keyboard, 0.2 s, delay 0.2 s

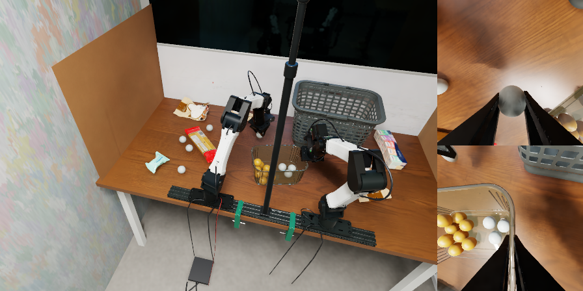R 413 900 899, -13 85 52, 99 13 3, 7. L 232 933 1117, 17 98 13, 67 -1 -74, 34. Camera 1022, 0 68 74, 100 0 0

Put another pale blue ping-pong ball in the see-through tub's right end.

R> a1 x7 L> d6 r12 s24 k2 e1 l3 x7
